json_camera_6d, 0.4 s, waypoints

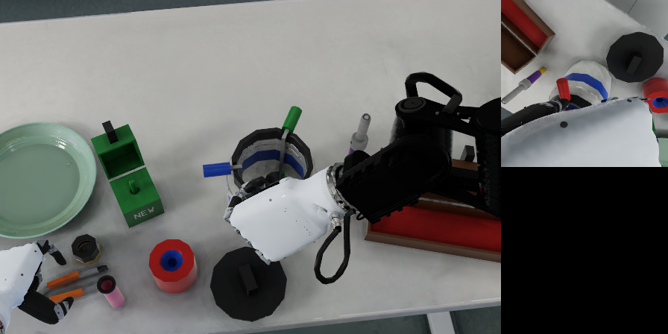R 43 60 783, 9 11 99, -80 60 0, 44, tips -27 111 189, -31 177 207, -38 125 157, -59 130 148, -79 136 140. L -259 161 878, 51 25 82, -29 -85 44, 50, tips 9 107 196, 10 190 202, 23 127 151, 45 133 145, 66 138 140. Camera 888, 0 -47 -88
{"right": {"position": [0.043, 0.060, 0.783], "rotation": [0.596, 0.791, -0.142, -0.798, 0.602, 0.002], "gripper": 0.044, "thumb": [-0.027, 0.111, 0.189], "index": [-0.031, 0.177, 0.207], "middle": [-0.038, 0.125, 0.157], "ring": [-0.059, 0.130, 0.148], "little": [-0.079, 0.136, 0.140]}, "left": {"position": [-0.259, 0.161, 0.878], "rotation": [-0.811, 0.464, 0.357, -0.292, -0.848, 0.442], "gripper": 0.050, "thumb": [0.009, 0.107, 0.196], "index": [0.010, 0.190, 0.202], "middle": [0.023, 0.127, 0.151], "ring": [0.045, 0.133, 0.145], "little": [0.066, 0.138, 0.140]}}

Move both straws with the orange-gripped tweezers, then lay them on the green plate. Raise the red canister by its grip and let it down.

{"right": {"position": [0.070, 0.040, 0.784], "rotation": [0.685, 0.721, -0.107, -0.706, 0.692, 0.151], "gripper": 0.043, "thumb": [-0.027, 0.110, 0.189], "index": [-0.031, 0.177, 0.207], "middle": [-0.038, 0.125, 0.157], "ring": [-0.059, 0.130, 0.148], "little": [-0.079, 0.136, 0.140]}, "left": {"position": [-0.259, 0.161, 0.878], "rotation": [-0.810, 0.465, 0.356, -0.292, -0.848, 0.442], "gripper": 0.056, "thumb": [0.009, 0.108, 0.196], "index": [0.010, 0.189, 0.202], "middle": [0.023, 0.127, 0.151], "ring": [0.045, 0.133, 0.145], "little": [0.066, 0.138, 0.140]}}
